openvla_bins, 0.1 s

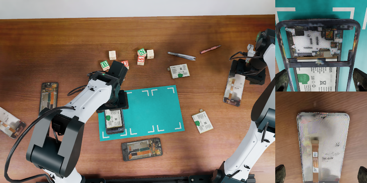R 425 -53 934, -1 35 94, 94 31 -10, 84. L -96 60 893, 0 34 94, 99 -14 5, 73. Camera 907, 1 -35 -94

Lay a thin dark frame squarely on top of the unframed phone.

128 128 128 128 128 128 234 128 128 130 128 128 128 184
